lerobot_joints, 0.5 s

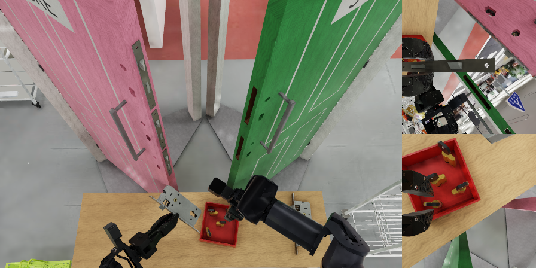R joints -47 -27 71 -82 -38 70 12, 420 -118 -85, 10 14 -98, 83 -55 0, 24. L joints 18 33 -18 -103 65 11 -19, 384 83 54, 68 -69 -24, -33 -58 74, 20. Camera 149 -3 1148, 44 -1 -90, -4 -100 0
{"right_j1.pos": -46.7, "right_j2.pos": -26.9, "right_j3.pos": 70.7, "right_j4.pos": -82.0, "right_j5.pos": -37.5, "right_j6.pos": 69.7, "right_j7.pos": 11.8, "right_grip.pos": 26, "left_j1.pos": 18.3, "left_j2.pos": 33.1, "left_j3.pos": -18.5, "left_j4.pos": -102.7, "left_j5.pos": 64.9, "left_j6.pos": 11.2, "left_j7.pos": -19.3, "left_grip.pos": 21}

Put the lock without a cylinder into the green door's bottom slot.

{"right_j1.pos": -47.4, "right_j2.pos": -31.7, "right_j3.pos": 65.8, "right_j4.pos": -93.1, "right_j5.pos": -42.5, "right_j6.pos": 76.9, "right_j7.pos": 9.0, "right_grip.pos": 27, "left_j1.pos": 18.3, "left_j2.pos": 33.1, "left_j3.pos": -18.5, "left_j4.pos": -102.8, "left_j5.pos": 64.9, "left_j6.pos": 11.2, "left_j7.pos": -19.3, "left_grip.pos": 0}
